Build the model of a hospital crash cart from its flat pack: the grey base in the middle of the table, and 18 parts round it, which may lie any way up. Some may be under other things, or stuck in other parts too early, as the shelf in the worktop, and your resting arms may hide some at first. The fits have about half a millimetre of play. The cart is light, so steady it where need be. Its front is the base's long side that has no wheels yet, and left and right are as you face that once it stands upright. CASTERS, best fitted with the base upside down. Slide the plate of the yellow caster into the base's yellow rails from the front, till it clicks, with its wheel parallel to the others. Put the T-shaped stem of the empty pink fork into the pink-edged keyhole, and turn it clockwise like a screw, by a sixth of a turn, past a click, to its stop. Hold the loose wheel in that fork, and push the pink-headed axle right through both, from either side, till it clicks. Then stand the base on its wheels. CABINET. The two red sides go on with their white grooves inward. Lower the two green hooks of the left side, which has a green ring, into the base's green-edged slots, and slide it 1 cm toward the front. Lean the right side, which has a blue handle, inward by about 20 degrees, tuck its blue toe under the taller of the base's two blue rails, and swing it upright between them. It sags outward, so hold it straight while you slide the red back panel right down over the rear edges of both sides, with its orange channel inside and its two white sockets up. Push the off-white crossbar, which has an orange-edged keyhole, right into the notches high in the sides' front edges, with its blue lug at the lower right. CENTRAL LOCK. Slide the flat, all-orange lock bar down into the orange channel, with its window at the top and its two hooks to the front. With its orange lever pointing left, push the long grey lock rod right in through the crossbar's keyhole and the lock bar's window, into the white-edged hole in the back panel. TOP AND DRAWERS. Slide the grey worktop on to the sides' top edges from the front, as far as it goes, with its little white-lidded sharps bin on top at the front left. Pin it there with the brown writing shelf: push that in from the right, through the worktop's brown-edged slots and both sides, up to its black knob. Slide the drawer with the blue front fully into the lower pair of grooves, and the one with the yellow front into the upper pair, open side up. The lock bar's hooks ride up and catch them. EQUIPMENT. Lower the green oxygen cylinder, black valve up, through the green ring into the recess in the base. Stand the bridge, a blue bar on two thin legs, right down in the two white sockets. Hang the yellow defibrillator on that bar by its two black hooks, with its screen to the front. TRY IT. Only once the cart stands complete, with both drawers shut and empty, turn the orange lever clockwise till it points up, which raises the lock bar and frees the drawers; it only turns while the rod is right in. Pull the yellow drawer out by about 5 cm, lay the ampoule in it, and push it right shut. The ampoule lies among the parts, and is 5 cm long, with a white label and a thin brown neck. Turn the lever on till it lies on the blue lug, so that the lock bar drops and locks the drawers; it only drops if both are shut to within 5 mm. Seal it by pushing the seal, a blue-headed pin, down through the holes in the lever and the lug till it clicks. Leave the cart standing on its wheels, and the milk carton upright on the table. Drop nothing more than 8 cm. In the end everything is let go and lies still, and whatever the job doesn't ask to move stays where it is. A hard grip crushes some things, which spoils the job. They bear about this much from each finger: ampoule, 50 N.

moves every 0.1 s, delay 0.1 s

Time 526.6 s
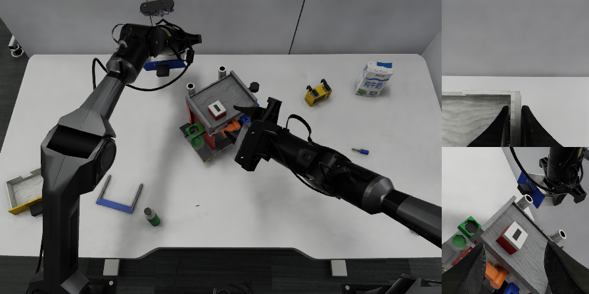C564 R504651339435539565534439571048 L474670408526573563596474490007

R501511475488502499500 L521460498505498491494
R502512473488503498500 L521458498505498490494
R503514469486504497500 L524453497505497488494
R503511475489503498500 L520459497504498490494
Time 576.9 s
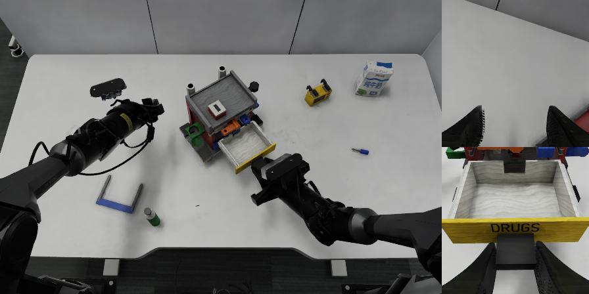C564 R520684329452550572583500556030 L454675364522564573594466501050

R498500505 L513502496510522509500
R500501502 L515504493510523509500
L516505490510524509500
L517505487509524508500
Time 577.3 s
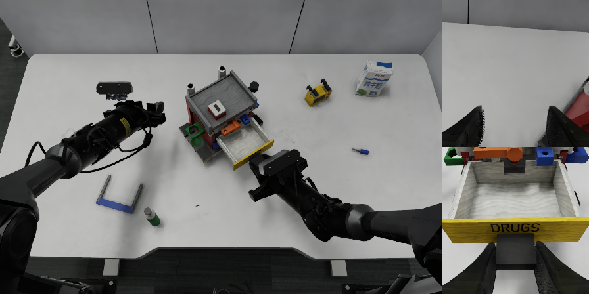C564 R519684330452550572583500556030 L458674363534558574594476476050

L518506485509524508500
L519506481508524507500
L519507479508525506500
L519507475507525505500
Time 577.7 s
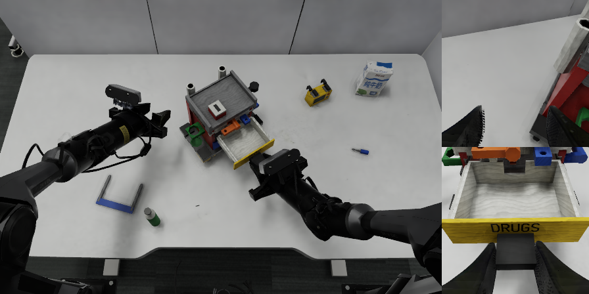C564 R520684331452550572583500555030 L462674359547554570587487452050

L520508473507526505500
L520508470506525504500
L519508469506524503500
L515508475504518501500
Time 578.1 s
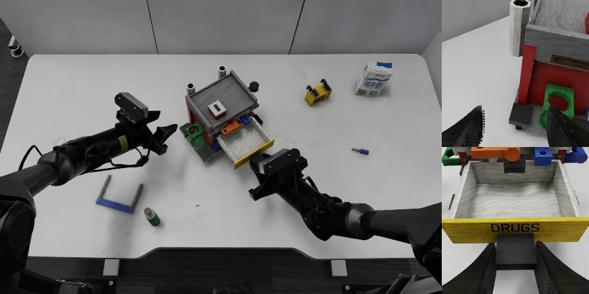C564 R520684331452550572583500555030 L468675352561551560572496431050

L515509484502513500500
L515511491501509500500
L514511495500507500500
L515509496500506500500
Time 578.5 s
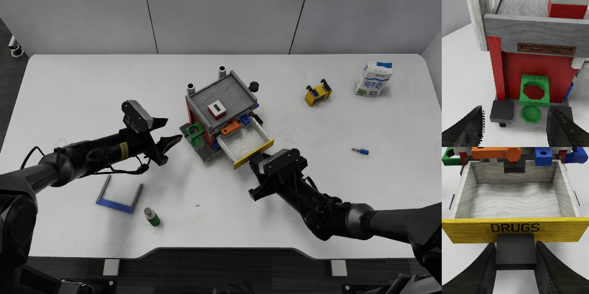C564 R520684331452550572583500555030 L471678348567551554563499422050

L514506498500505499500
L513504499501504498500
L513504499501504498500
L513503499501504498500
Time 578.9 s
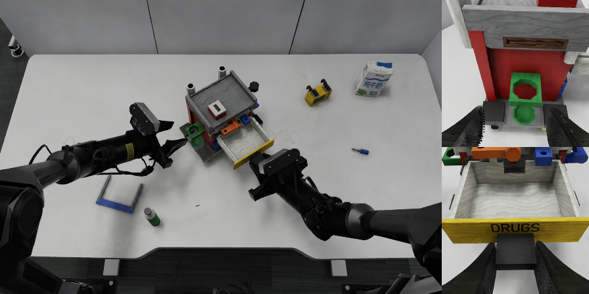C564 R520684331452550572583500555030 L474680348569551551560499420050

L511502499501504499500
L508501499501503499500
L506500499
L505500498
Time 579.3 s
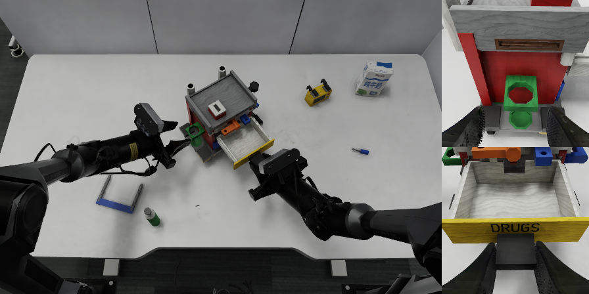C564 R520684331452550572583500555030 L476681348570551550558500418050

L505500498
L505500498
L504500499
L503500499
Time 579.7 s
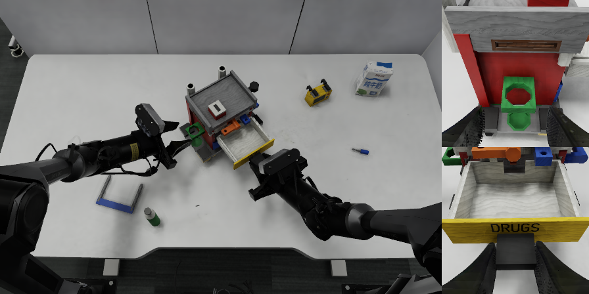C564 R520684331452550572583500555030 L477681347571551549557500418050

hold
hold
hold
hold
